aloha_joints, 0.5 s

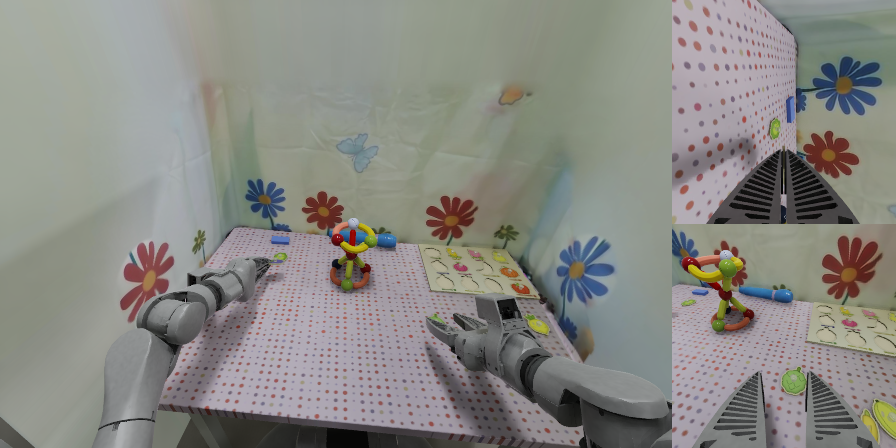R joints -114 -24 13 -155 36 -55 -13, 280 -219 74, 80 15 -58, 17 -98 -1, 59. L joints 80 1 -15 -112 -101 28 37, 482 226 70, 89 -24 -40, 39 -10 92, 3. Base. Camera -116 25 587, 84 0 -54, 0 -100 0
[1.402, 0.018, -0.268, -1.947, -1.757, 0.492, 0.648, 0.02, -1.984, -0.421, 0.220, -2.705, 0.633, -0.954, -0.226, 0.49, 0.000, 0.000, 0.000]

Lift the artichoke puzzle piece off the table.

[1.372, 0.025, -0.267, -1.878, -1.734, 0.479, 0.613, 0.00, -1.943, -0.387, 0.146, -2.658, 0.592, -0.937, -0.301, 0.50, 0.000, 0.000, 0.000]
